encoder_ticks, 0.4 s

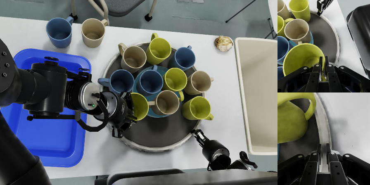R joints -4 -33 21 103 109 36 33, 180 -235 36, 49 7 -87, -64 -65 -41, 12. L joints -106 26 47 -112 -71 -3 12, 214 60 209, -11 -59 -80, -98 19 0, 8. Camera 149 207 874, 21 -24 -95, 0 -97 24
2007,1669,2287,3221,3288,2452,2422,12,845,2343,2586,768,1243,2009,2179,8

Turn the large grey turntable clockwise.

2009,1639,2281,3261,3323,2455,2425,26,961,2309,2590,844,1317,1972,2140,0
